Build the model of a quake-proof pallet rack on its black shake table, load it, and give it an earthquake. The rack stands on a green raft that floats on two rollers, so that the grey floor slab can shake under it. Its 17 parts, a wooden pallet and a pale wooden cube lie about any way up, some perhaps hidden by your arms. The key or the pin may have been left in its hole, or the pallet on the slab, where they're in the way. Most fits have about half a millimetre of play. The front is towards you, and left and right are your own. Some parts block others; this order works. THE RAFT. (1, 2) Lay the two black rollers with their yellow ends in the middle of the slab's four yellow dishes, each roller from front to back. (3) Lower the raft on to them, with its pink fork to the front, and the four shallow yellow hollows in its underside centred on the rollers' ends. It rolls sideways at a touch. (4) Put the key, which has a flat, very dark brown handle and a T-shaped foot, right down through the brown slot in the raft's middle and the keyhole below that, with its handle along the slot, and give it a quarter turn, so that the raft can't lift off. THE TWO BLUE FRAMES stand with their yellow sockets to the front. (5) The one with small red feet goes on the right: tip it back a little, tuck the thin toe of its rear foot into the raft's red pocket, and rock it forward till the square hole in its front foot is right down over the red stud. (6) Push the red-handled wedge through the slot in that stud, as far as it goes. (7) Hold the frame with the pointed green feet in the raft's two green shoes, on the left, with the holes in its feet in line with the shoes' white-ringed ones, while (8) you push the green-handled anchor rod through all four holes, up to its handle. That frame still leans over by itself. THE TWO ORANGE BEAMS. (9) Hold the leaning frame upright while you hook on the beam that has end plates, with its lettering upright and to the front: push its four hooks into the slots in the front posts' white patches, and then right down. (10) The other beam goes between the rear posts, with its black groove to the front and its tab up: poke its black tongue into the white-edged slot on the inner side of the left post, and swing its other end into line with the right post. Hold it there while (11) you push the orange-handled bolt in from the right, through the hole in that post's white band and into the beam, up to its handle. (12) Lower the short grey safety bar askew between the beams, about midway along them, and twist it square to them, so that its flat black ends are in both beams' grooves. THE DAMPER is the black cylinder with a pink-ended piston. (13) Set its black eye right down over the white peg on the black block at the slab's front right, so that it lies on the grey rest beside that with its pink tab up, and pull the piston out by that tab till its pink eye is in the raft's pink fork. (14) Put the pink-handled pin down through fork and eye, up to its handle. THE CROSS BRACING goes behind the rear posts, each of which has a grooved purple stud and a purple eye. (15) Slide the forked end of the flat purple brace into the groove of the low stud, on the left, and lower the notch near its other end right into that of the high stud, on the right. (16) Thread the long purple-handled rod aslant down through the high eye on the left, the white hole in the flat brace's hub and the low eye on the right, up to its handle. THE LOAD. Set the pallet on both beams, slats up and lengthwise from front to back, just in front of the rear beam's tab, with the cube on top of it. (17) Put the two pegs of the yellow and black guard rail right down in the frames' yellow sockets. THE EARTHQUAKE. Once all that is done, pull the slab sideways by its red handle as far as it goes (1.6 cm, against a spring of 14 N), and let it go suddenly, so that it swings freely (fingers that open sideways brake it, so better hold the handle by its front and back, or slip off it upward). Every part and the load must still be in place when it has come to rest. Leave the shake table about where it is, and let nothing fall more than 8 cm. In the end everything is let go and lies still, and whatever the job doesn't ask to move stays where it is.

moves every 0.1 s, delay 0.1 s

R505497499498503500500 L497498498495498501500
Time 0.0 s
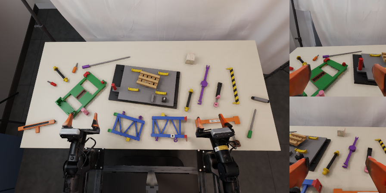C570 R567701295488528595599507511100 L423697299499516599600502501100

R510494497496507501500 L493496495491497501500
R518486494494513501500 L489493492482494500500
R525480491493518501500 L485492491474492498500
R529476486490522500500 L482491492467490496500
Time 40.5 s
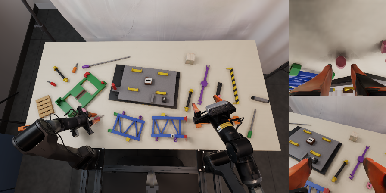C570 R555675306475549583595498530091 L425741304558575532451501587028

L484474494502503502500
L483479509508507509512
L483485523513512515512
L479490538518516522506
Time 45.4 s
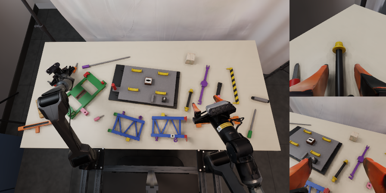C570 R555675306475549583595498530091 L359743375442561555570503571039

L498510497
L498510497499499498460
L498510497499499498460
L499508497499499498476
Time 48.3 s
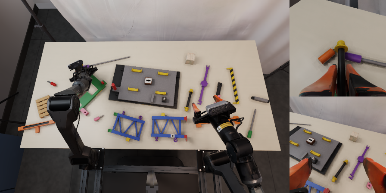C570 R555675306475549583595498530091 L401738376463568564588503548012

L574462504509516503490
L574461502510516503490
L575461499511516502490
L575462496511516502490
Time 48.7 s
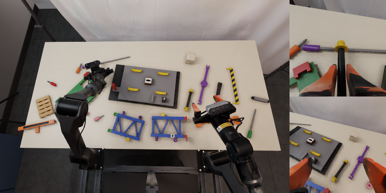C570 R555675306475549583595498530091 L426733375476565572595502530012

L575463493511516501490
L575464490510517501490
L572468487510517500490
L570470484509516500490
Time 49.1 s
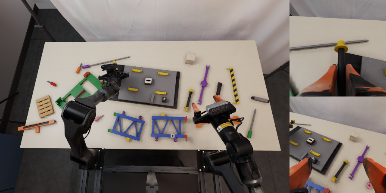C570 R555675306475549583595498530091 L448730371489563577599501514012

L561479483508514500490
L554485483507513501490
L539490487508510501490
L529493491508507500490
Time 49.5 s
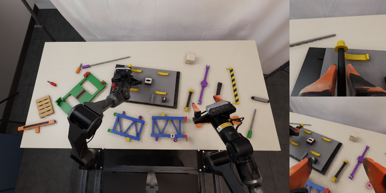C570 R555675306475549583595498530091 L471729363504561579600501494012

L516499497509504500490
L509501501509502499490
L505499506509501499490
L504495508509501499490
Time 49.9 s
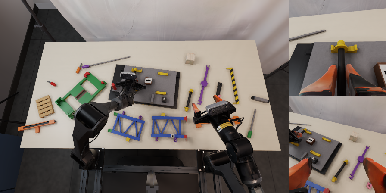C570 R555675306475549583595498530091 L476734361508559581599502489012

L504491507508501499490
L504488505506501499490
L503487504505500499490
L502488503505500500490
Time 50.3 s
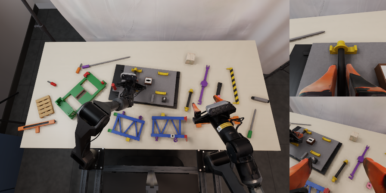C570 R555675306475549583595498530091 L476735362509556582599502488012

L502488503505500500490
L502488503505500500490
L502488503504500499490
L502490502503500499490
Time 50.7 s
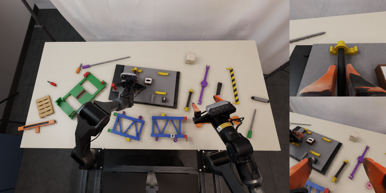C570 R555675306475549583595498530091 L476735362508555583599502489012

L502491502
L502492502
L502493501
L501495501
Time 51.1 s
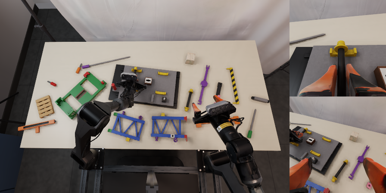C570 R555675306475549583595498530091 L476734363508554584599502489012

L501497501
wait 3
L502502500
L503504499501501499490
L502503496500501499490
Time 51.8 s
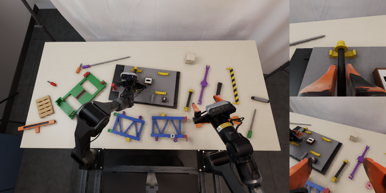C570 R555675306475549583595498530091 L477733363509553585599502489012

L501504493498500499490
L499505496496500500490
L498502501495499500490
L498503502494499500490
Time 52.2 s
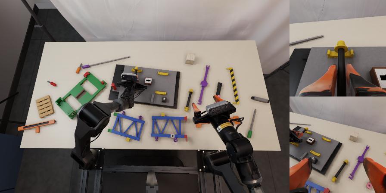C570 R555675306475549583595498530091 L478732362510553584599501488012

L499504502493499500490
L499509499493500501490
L499514497493500502490
L498512498495500501490
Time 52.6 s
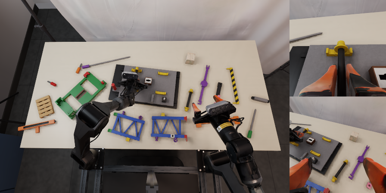C570 R555675306475549583595498530091 L478733362510558581599501488012

L498509499497500501490
L498508499
L498508500
L498508500
L498508500
L499507499
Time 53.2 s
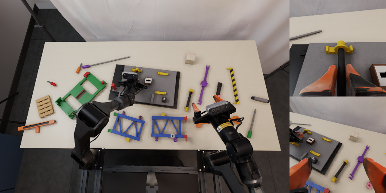C570 R555675306475549583595498530091 L478734361509559580599501487012

L499505500
L500502500
hold
hold
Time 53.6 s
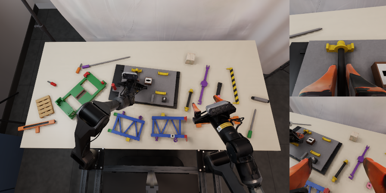C570 R555675306475549583595498530091 L478736361509560579599501487012

hold
L500500500500500500514
L500500500500500500514
L500500500500500500511
hold
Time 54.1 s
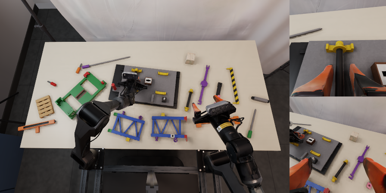C570 R555675306475549583595498530091 L478736361509560579599501487024

hold
hold
hold
hold
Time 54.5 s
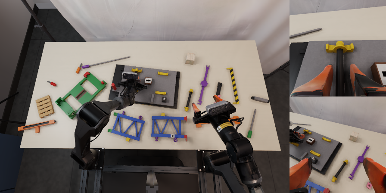C570 R555675306475549583595498530091 L478736361509560579599501487025

hold
hold
hold
hold
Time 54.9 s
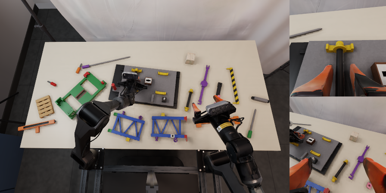C570 R555675306475549583595498530091 L478736361509560579599501487025

hold
R499509504496502500460 L499494492
R498518508491503501460 L498488485501500500500
R498533515485507501464 L496481476
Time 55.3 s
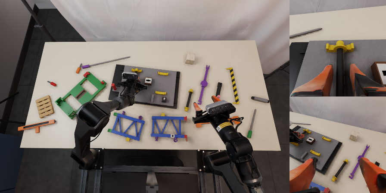C570 R555676307476551582596499529068 L477735361509560579599502487025

R499543519482509501483 L496476471
R500551522479513501494 L493468467498504497500
R500554524479515501500 L489464464493508494500
R498556525479517501500 L485460462489510488500
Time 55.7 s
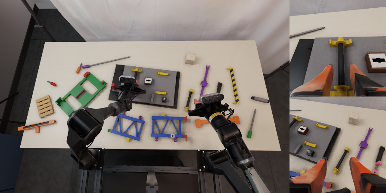C570 R555691313484569571598505517041 L476728351512561578599500485025

R496555525481518501500 L481459461487509485500
R495554524483519501500 L478458458487507483500
R494555523484519500500 L477458456488505483500
R494550521487518500500 L477458453491503484500
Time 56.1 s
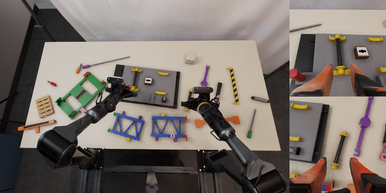C570 R555712320498585552600506494041 L469713339529567568596481478025

R494547518489517499500 L477458451493503486500
R495539515492514499500 L476459449498503492500
R495533513495511499500 L475459449502503497500
R498523509497507499500 L471462452507502505500
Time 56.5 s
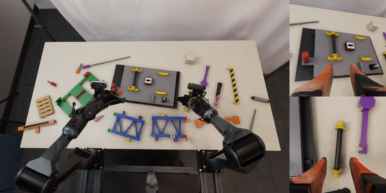C570 R554729324508592538597502475041 L461697324540565564591467477025

R501516506499504499500 L469465456511502511500
R501507505 L468466465515501515500
R501502504 L468466473517500517500
R500499503 L472471480516499515500
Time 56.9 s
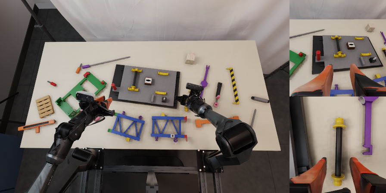C570 R554735326511593535595500470041 L451684311535559573594481471025

R500498503 L475474485514498513500
R501498502 L481482491510498509500
R501498502 L486488494506498507500
R500499502 L492493497503499504500
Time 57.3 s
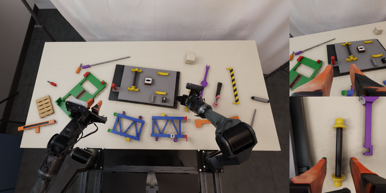C570 R554735326511593536595500470041 L443677307526552581596499471025

R500499502 L496495498
L499496499
L500496499
L500496499
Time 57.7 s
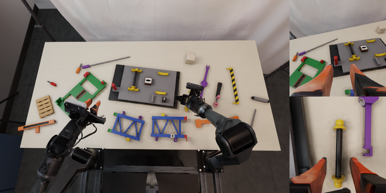C570 R554735326511593536595500470041 L442676307524552582596502471025

L500496499
L500497499
hold
hold
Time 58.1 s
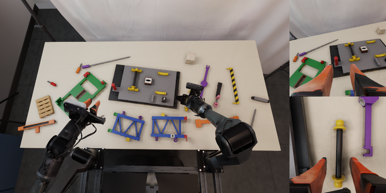C570 R554735326511593536595500470041 L442676306524551582596502471025

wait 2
R503506500499500499500
R505512501
R506516503
R505518504500501499500
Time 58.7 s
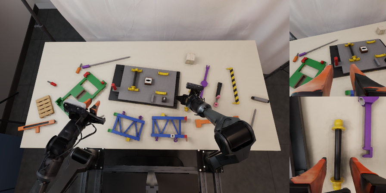C570 R555737327512593536595499470041 L442675306524551583596502471025

R504519504
R504519504
R502514505
R500510506501500501500
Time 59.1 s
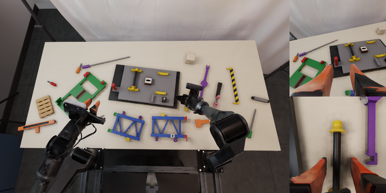C570 R556742329513592536595498469041 L442675306524551583596502471025

R499505505
R498501504
R499500502
hold
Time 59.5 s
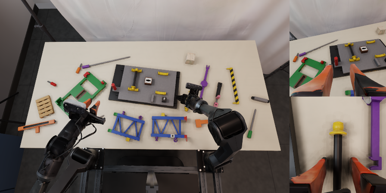C570 R556744330513592536595499470041 L442675306524551583596502471025

R500500500500500501460
R500500500500500501460
R500500499500500500475
R500500499500500500489
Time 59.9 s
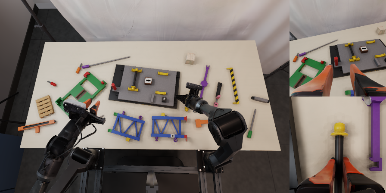C570 R556744331512592537595500469013 L442675306524551583596502471025

R500500499500500500489
R500500499500499500489
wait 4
R501493498499501499490
R502485498
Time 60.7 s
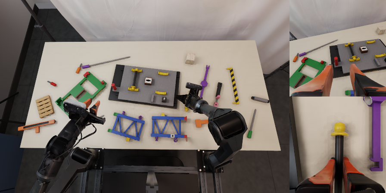C570 R556744331512592537595500470013 L442675306524551583596502471025

R502476498
R501469500
R493473506500500500490
R485479510499498500490
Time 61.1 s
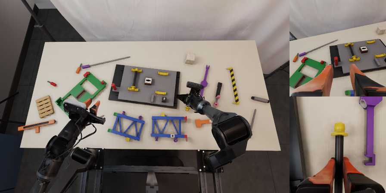C570 R556738330512593536595499470013 L442675306524551583596502471025

R471485521500496500490
R459488530501494500490
R448489537501493501490
R442490539501493501490
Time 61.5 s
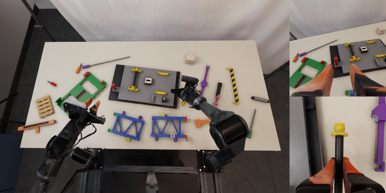C570 R547733338510592538597500474013 L442675306524551583596502471025

R442487535501494501490
R443484531501494501490
R450483523501495501490
R456483518500495501490
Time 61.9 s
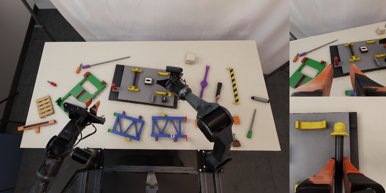C570 R527729350505591541598502482013 L442675306524551583596502471025

R467488513501496500490
R474493511502497499490
R484507506503498499490
R490518502503499499490
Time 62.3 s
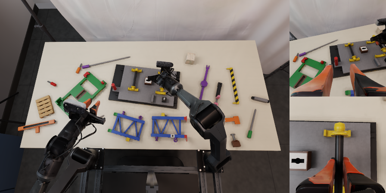C570 R517726355503590543599503486013 L442675306524551583596502471025

R495518504504500500490
R498515505504500501490
R498507505503500501490
R497502503
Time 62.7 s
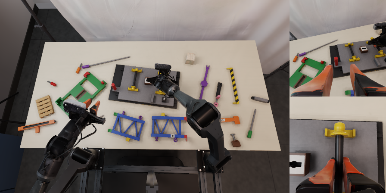C570 R516732356504589546599502487013 L442675306524551583596502471025

R498500502
R498500501
R498500501
R498500501
R498500501
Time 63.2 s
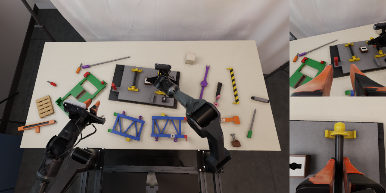C570 R516732356504588547599503487013 L442675306524551583596502471025

hold
hold
R498499500
R498499500
R498499501
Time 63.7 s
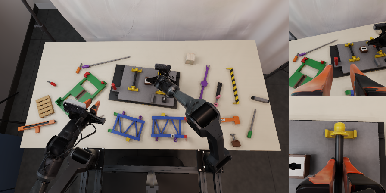C570 R516732356504588546599503487013 L442675306524551583596502471025

hold
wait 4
R503503501501501500490
R507506502
R507509500500502500490
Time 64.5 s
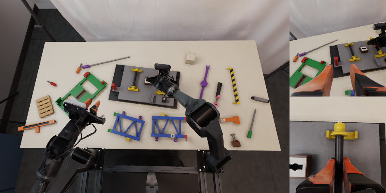C570 R516732357503588548599503487013 L442675306524551583596502471025

R507511496498502500490
R507509494495502500490
R506506495494502500490
R506506495493501500490
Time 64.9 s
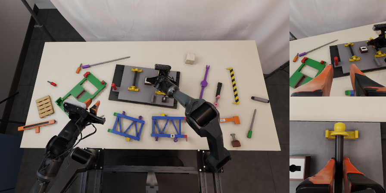C570 R516734356503588547599504486013 L442675306524551583596502471025

R505505497492501500490
R504506497493500500490
R503508497494500499490
R504507497495500499490
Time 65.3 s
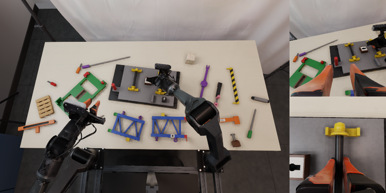C570 R516735356502591541599505486013 L442675306524551583596502471025

R504505498497501499490
R505503498
R505503498
R505503498
